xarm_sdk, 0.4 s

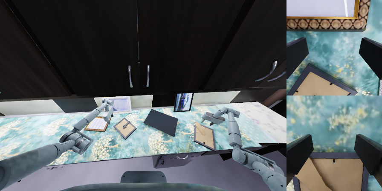R 618 -706 47, 21 -12 -97, -50 -87 0, 73. L 659 382 44, 0 8 -100, 100 -9 0, 88. Base. Camera 119 0 858, 77 0 -64, 0 -100 0
right.set_servo_cartesian([617.8, -706.3, 46.9, 179.7, -14.0, -29.7])
right.set_gripper_position(701)
left.set_servo_cartesian([659.3, 382.2, 44.0, -179.8, -4.5, 84.8])
left.set_gripper_position(849)
base.move(0.0, 0.0, 0.0)

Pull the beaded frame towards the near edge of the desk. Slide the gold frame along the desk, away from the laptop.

right.set_servo_cartesian([619.4, -705.8, 30.7, 179.7, -14.1, -29.7])
right.set_gripper_position(702)
left.set_servo_cartesian([660.2, 384.7, 28.0, -179.9, -0.3, 85.2])
